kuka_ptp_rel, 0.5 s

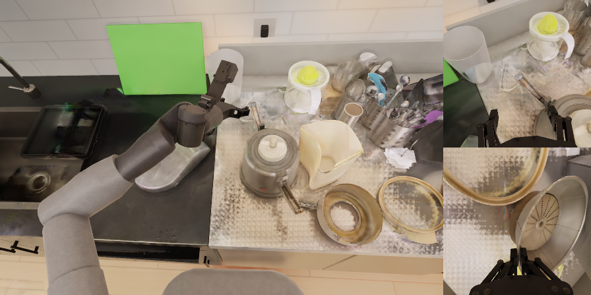R joints 73 97 -103 -69 3 -18 26, 363 -693 86, 57 -11 -82, 80 -14 58, 4. L joints -81 33 71 -91 -110 44 45, 606 37 296, 72 -34 -60, -42 -91 0, 72. Camera 99 3 911, 50 9 -86, 5 -100 -7

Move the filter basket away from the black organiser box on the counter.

R: PTP_REL {A1 -0.10, A2 0.23, A3 -0.05, A4 -0.09, A5 -0.08, A6 -0.07, A7 -0.01}
R: GRIP(0.0)
L: GRIP(72.0)
